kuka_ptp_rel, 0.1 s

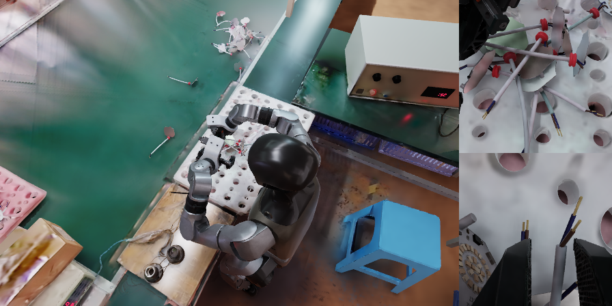R joints -54 -54 33 11 39 58 34, 356 -170 65, 41 37 -84, 66 -75 -1, 16. L joints -63 22 -22 -27 -36 86 -36, 253 -77 184, 13 -82 -56, -99 -17 1, 82. Camera -50 303 983, 30 -42 -86, -81 -58 0

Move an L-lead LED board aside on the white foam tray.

R: PTP_REL {A1 0.06, A2 -0.03, A3 -0.10, A4 0.20, A5 0.10, A6 -0.15, A7 0.18}
R: GRIP(10.5)
